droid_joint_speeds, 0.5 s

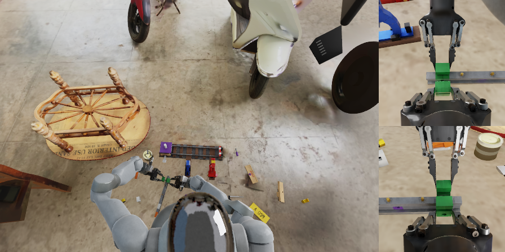R joints -41 85 -28 53 -1 -11 -25, 368 181 25, 19 69 -70, 97 -26 0, 30. L joints 8 -48 77 -52 -21 -22 43, 382 236 52, -13 -49 -86, -97 25 0, 30. Camera 46 17 1541, 47 1 -88, 0 -100 -1

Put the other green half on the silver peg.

[0.00, 0.00, 0.00, 0.00, 0.00, 0.00, 0.00, 1.00, 0.00, 0.00, 0.00, -0.04, 0.00, 0.03, -0.02, 1.00]
